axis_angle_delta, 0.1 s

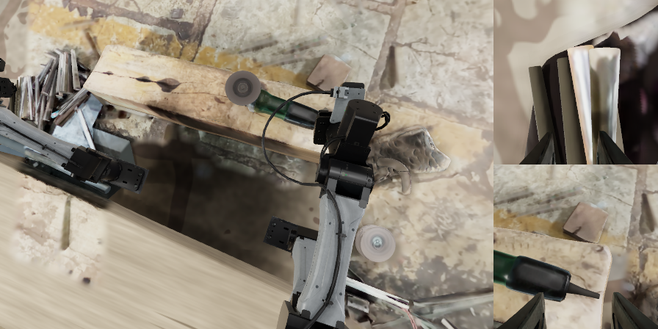R 322 -263 209, 67 18 -72, 26 -96 0, 45. L 138 860 -60, 22 32 -92, 33 -91 -24, 30. Camera 93 -202 872, 7 14 -99, 34 -93 -10

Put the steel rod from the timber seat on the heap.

right position: 0.0 0.0 0.0; rotation: -0.78 0.20 -0.59 0.1; gripper: 4.4
left position: -0.2 -1.0 -2.8; rotation: -0.98 0.18 0.00 3.1; gripper: 3.5
